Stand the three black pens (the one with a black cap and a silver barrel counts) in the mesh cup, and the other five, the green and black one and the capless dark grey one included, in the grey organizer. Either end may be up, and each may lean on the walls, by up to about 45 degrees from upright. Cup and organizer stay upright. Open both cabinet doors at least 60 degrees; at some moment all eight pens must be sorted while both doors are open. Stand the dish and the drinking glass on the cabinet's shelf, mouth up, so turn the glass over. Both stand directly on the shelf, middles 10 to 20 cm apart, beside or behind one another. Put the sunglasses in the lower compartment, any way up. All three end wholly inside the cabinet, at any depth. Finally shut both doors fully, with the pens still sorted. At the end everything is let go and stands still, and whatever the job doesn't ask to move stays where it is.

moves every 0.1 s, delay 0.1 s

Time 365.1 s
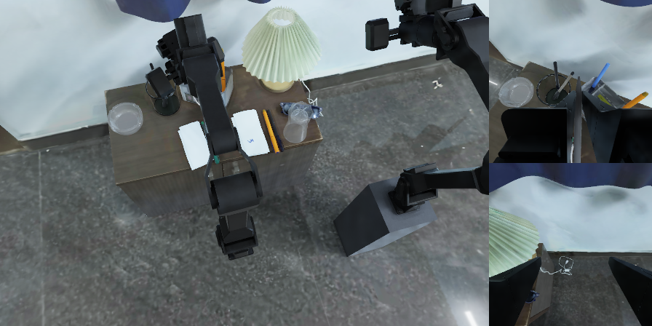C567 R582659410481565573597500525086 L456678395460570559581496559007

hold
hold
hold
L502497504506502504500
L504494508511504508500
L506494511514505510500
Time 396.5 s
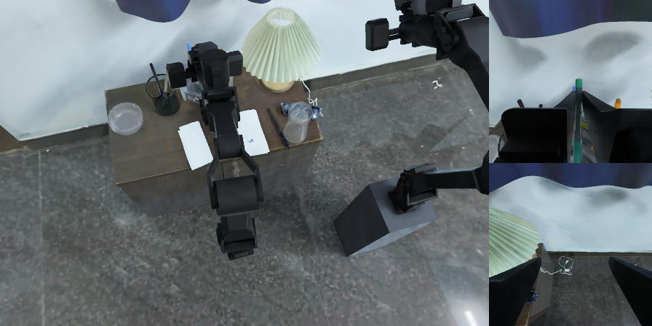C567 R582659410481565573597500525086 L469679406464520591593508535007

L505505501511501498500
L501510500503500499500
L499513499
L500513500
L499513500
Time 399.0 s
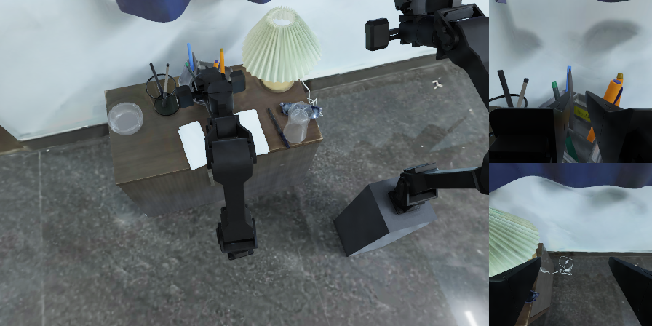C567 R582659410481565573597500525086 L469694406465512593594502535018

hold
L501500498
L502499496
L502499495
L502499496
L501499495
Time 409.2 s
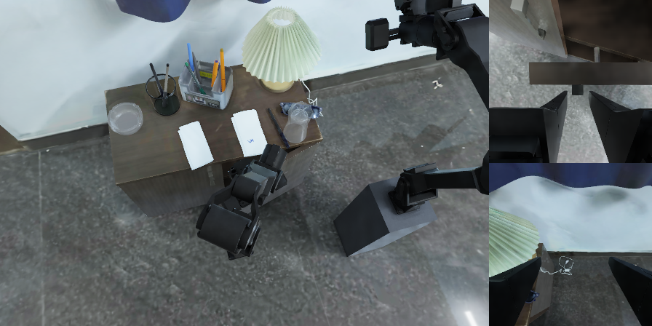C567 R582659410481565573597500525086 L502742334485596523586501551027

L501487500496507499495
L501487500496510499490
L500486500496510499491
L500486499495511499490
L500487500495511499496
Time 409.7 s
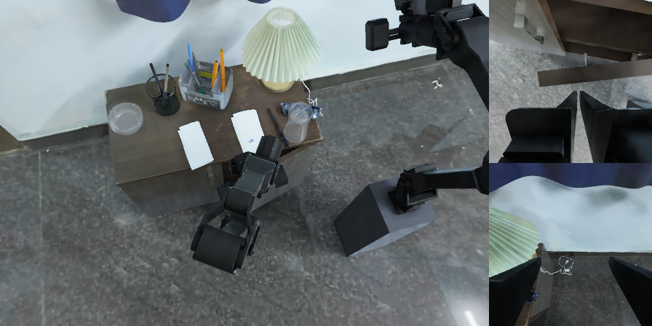C567 R582659410481565573597500525086 L502735333490598517593503537009

L501487500495511499495
L501487499495511499500
L500488501495511498500
L498490503495511498500
L499494504496509499500
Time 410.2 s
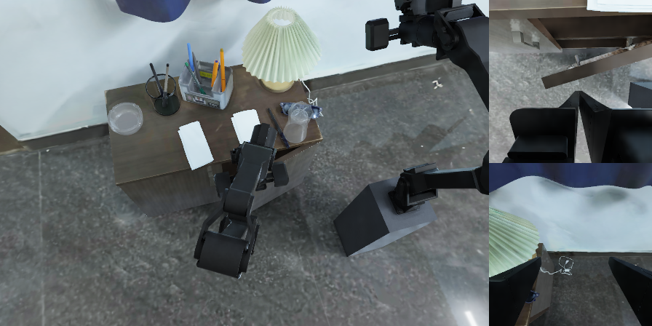C567 R582659410481565573597500525086 L502729334495599510598503518000

L499497504497506500500
L498499504498504500500
L498499503498504499500
L499499504498505499500
L499499504498504499500
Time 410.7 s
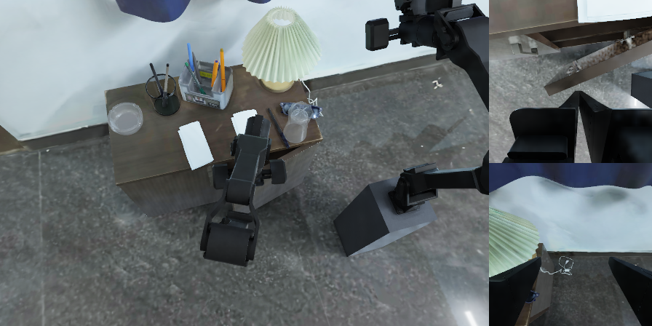C567 R582659410481565573597500525086 L502729336497600506600502509000

hold
hold
hold
hold
L498500505499502500500
L495500510498504500500
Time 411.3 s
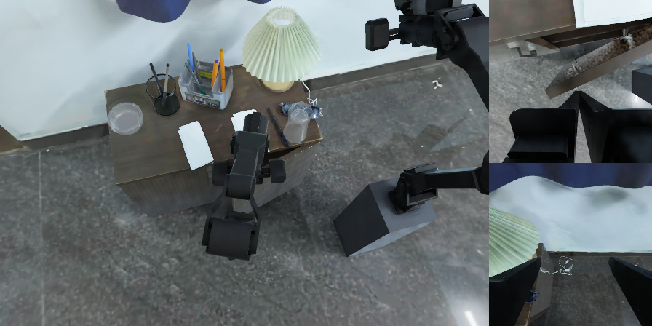C567 R582659410481565573597500525086 L501729337498600505600502507000

L494500514498505500500
L495500513498505500500
L495500512498504500500
L495500511498504499500
L496502510499504499500
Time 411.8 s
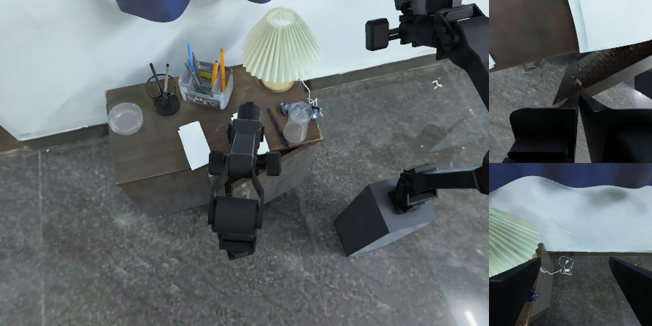C567 R582659410481565573597500525086 L499729343498600501600502499000

L497505508499503500500
L498508506
L499510504499501500500
L500512502
L500514500
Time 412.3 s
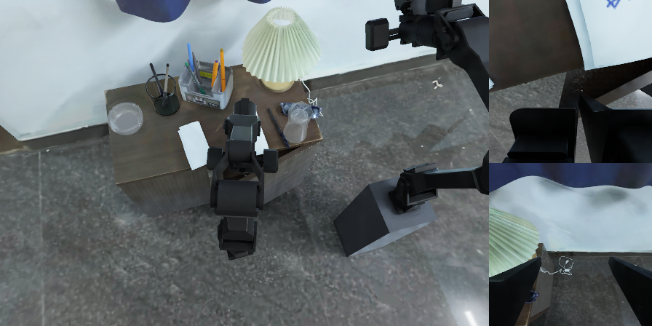C567 R582659410481565573597500525086 L498733345499600499600501496000

L503511496500502500500
L507508492500504500500
L509505490500506500500
L510503490500506500500
L510501490500507500500
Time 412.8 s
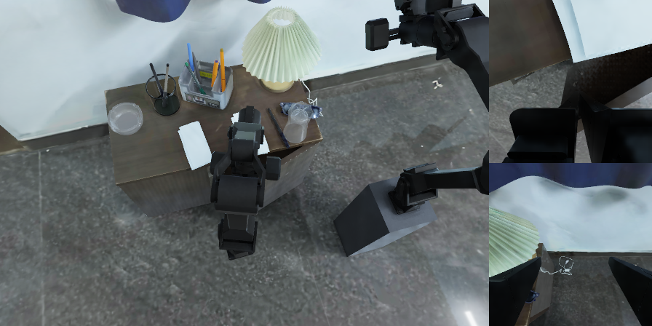C567 R582659410481565573597500525086 L501737342499600499599501489000

L511500490500507500500
L512500490500508500500
L512500491500508500500
L512500491500508500500
L512500492500509500500
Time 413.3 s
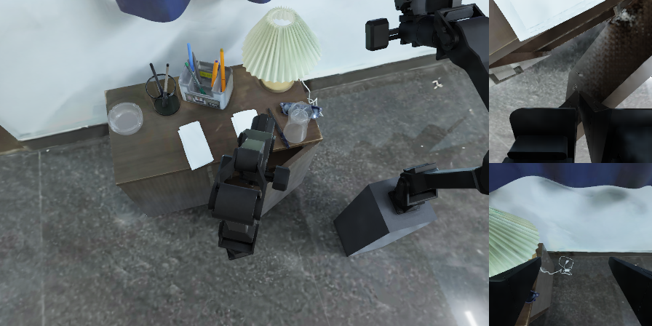C567 R582659410481565573597500525086 L506737337498600500597501477000

L513501492500509500500
L513500493500509499500
L513500492500509500500
L513500493500509500500
L513500493500510500500
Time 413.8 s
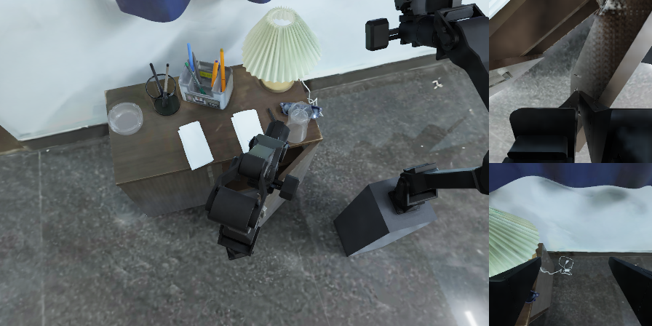C567 R582659410481565573597500525086 L513737333498600500592501460000

L513500494500509500500
L514500494500509500500
L514499494500509500500
L514499495500510500500
L514500495500509500500
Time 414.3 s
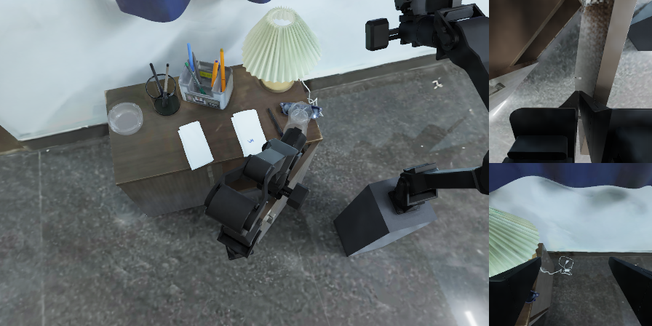C567 R582659410481565573597500525086 L519737330498600500585501448000

L515500497500509500500
L515500497500508500500
L515500497500508499500
L515500497500508499500
L515500498500508500500
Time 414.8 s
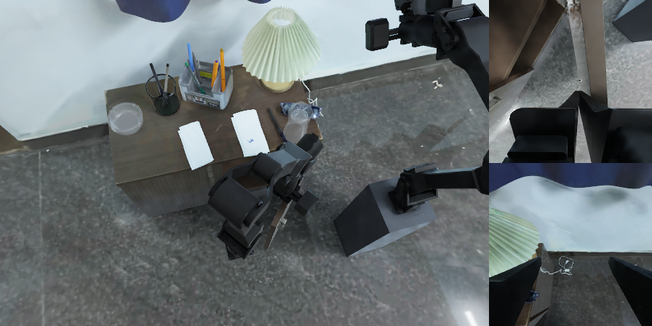C567 R582659410481565573597500525086 L526737328499600500577501436000

L515499499500507500500
L515499499500507500500
L515500499500506500500
L515500500500506500500
L516500501500506500500
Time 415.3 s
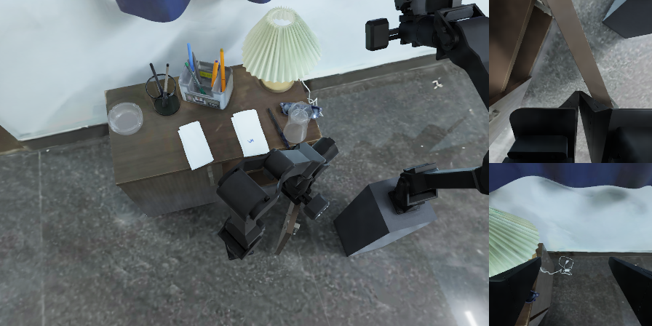C567 R582659410481565573597500525086 L534737327498600500569501427000

L516499501501505500500
L516499501500504499500
L515499502500504499500
L514499503500504500500
L515499503500504500500
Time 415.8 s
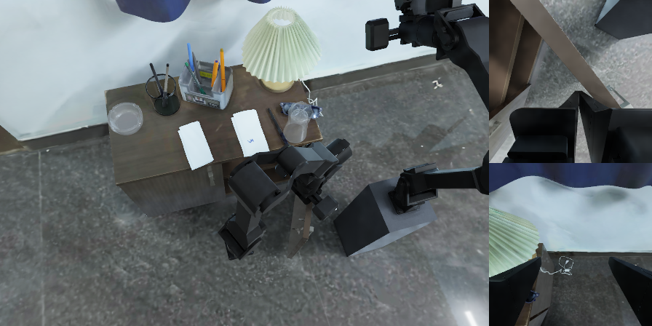C567 R582659410481565573597500525086 L542737327499600500562501422000

L516499504500503500500
L515500505500502500500
L515499505501502500500
L514499505500502499500
L514499506500502499500
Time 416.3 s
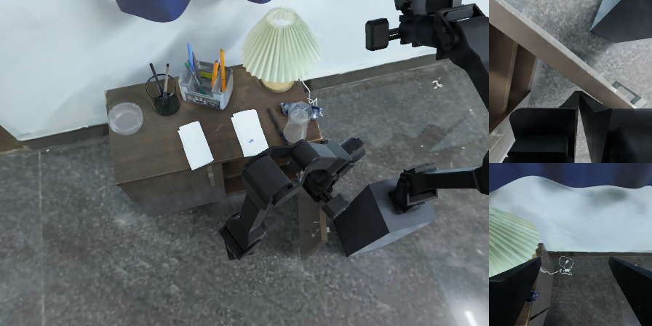C567 R582659410481565573597500525086 L549737329499600500558501419000

L514499507
L514499506501502500500
L514500504500502500500
L515500501500503500500
L515499501500503500500
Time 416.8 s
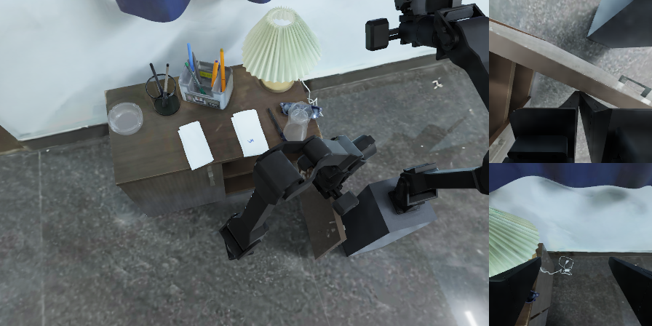C567 R582659410481565573597500525086 L556737331499600500556501417000

L513499501500503500500
L510499501
L501496499
L495492498
L494489498
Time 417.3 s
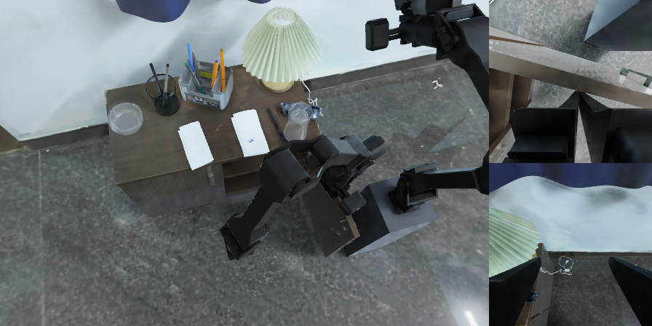C567 R582659410481565573597500525086 L558735331500600501554501416000

L496488499
L497487499
L498485499
L498484500
L499487500
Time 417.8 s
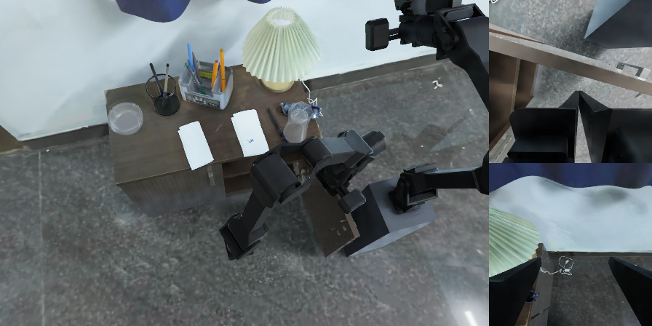C567 R582659410481565573597500525086 L557728331499600500554501416000

L499493500
L500498500
hold
hold
L487503505501498503500
L454509515504493510500
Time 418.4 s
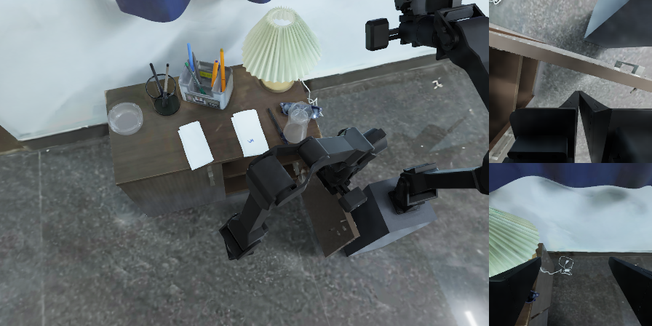C567 R582659410481565573597500525086 L555727331499600500554501416000

L418515519506487518500
L397517512505484523500
L404513501503485522500
L435507495501490515500
L473503496501496506500
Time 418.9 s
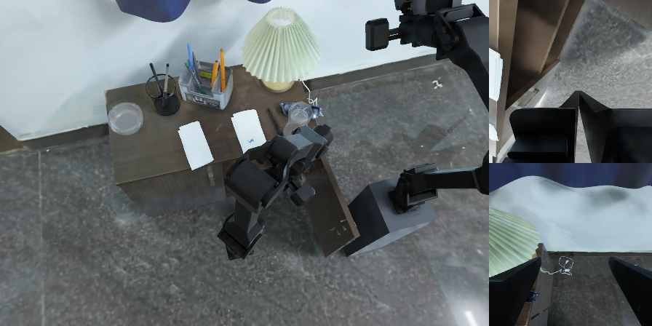C567 R582659410481565573597500525086 L517733336469595504567525430000

L494501499
hold
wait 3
L499500500
L496502502501496498500
L491504503502491495500
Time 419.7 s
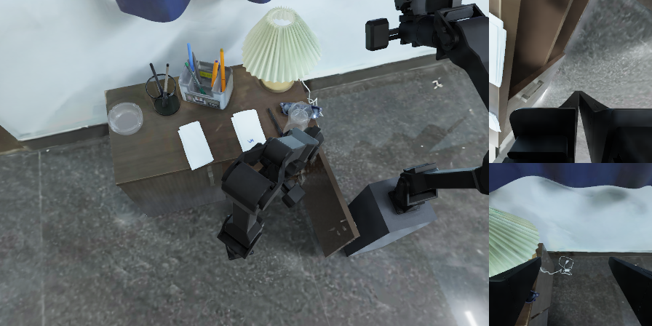C567 R582659410481565573597500525086 L512734336466594504568527432000

L485506504503487492500
L482508506504484490500
L478508506506481489500
L475508506508479488500
L473508506510478488500
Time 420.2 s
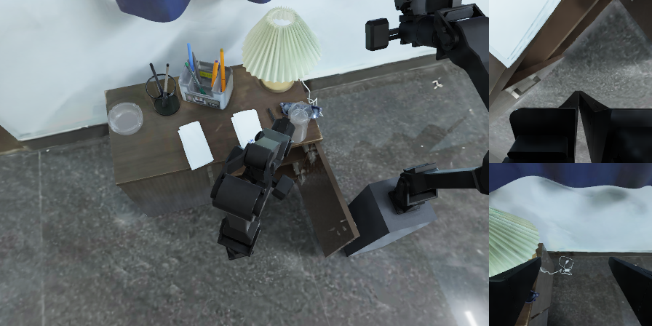C567 R582659410481565573597500525086 L503737339482598505589518458000

L471507505512478489500
L470506504513478490500
L469505502514478491500
L469503501515479492500
L470502499514481495500
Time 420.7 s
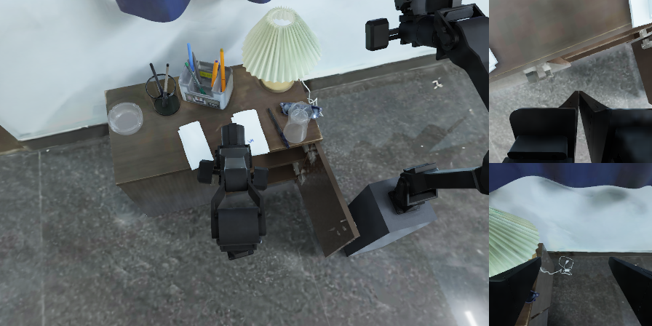C567 R582659410481565573597500525086 L489739341493598521600508494000

L473500498513483497500
L477500497512485498500
L481499497510488499500
L485499497507491500500
L491499498504495500500
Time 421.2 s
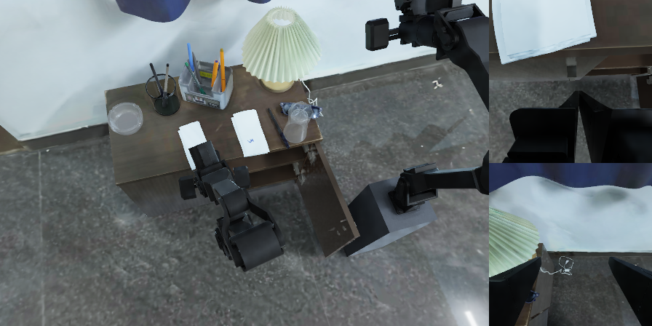C567 R582659410481565573597500525086 L476739340489591539597502523000

L497501498
hold
hold
hold
hold
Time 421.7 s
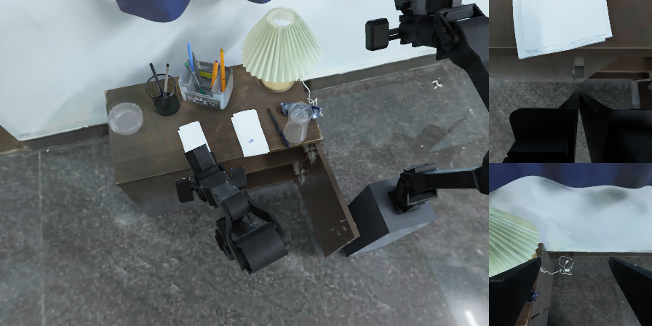C567 R582659410481565573597500525086 L475739339488591540597501525000

L499503505502500500534
L498506510504500501534
L498509511505500501523
L497509511505500501500
L497508510504500501500
L498509509
